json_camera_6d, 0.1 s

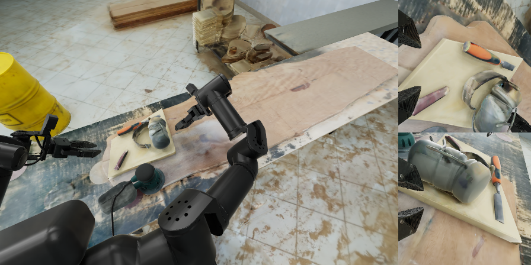R -106 -17 834, -69 54 48, 47 -17 87, 28. L -471 79 762, 61 13 78, 71 35 -61, 61. Camera 793, 0 -55 -83
{"right": {"position": [-0.106, -0.017, 0.834], "rotation": [-0.551, -0.824, 0.133, 0.468, -0.173, 0.866], "gripper": 0.028}, "left": {"position": [-0.471, 0.079, 0.762], "rotation": [0.355, -0.927, -0.122, 0.711, 0.353, -0.608], "gripper": 0.061}}

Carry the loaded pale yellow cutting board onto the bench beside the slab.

{"right": {"position": [-0.114, -0.021, 0.834], "rotation": [-0.551, -0.823, 0.142, 0.465, -0.161, 0.870], "gripper": 0.027}, "left": {"position": [-0.467, 0.081, 0.771], "rotation": [0.347, -0.931, -0.113, 0.715, 0.340, -0.611], "gripper": 0.061}}
